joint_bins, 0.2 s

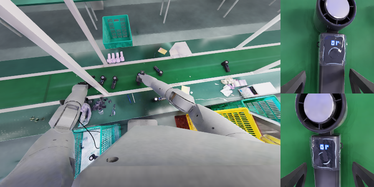R joints -38 -7 67 44 -93 -26 -31, 646 57 36, 33 21 -92, -8 -96 -25, 64. L joints 23 39 -27 -31 31 17 43, 591 551 35, 49 -33 -81, -24 -94 24, 62. Torso joints -109. Base. Camera 162 58 919, 33 -1 -94, 0 -100 1

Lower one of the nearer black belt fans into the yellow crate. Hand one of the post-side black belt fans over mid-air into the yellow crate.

125 136 131 110 131 129 137 143 139 119 124 147 124 120 131 141 128 128 128 128
